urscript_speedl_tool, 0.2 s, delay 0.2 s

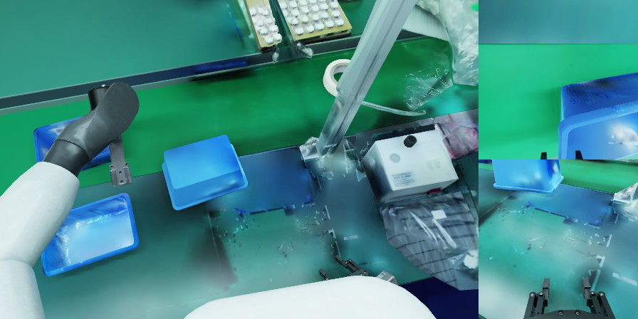R 213 813 122, -55 41 73, 80 0 60, 44. L -335 765 481, -34 85 40, -92 -22 -32, 39. Camera 833, 0 90 44, 100 0 0

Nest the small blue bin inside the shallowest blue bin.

speedl(in_tool([0.000, 0.000, 0.000, 0.00, 0.00, 0.00]), a=5) # right
rq_move(95) # right
speedl(in_tool([0.006, 0.000, 0.013, 0.00, 0.00, 0.00]), a=5) # left
rq_move(127) # left
